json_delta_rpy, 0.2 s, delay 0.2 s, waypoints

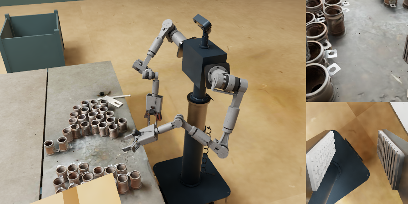R 377 114 104, 13 16 -98, 79 -61 1, 41. L 608 309 176, 83 -30 -47, -34 -94 1, 81. Base. Camera 847 1473 1260, -27 -78 -56, -94 33 0

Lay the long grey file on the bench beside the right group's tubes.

{"right": {"position": {"x": 0.7, "y": -0.1, "z": 0.2}, "rotation": {"roll": 0.1, "pitch": -0.1, "yaw": 0.1}, "grip": 0.50}, "left": {"position": {"x": 0.2, "y": 0.1, "z": 0.3}, "rotation": {"roll": -0.7, "pitch": 0.0, "yaw": 0.0}}, "base": {"forward": 20.4, "left": -0.5, "turn_left": 0.0}}
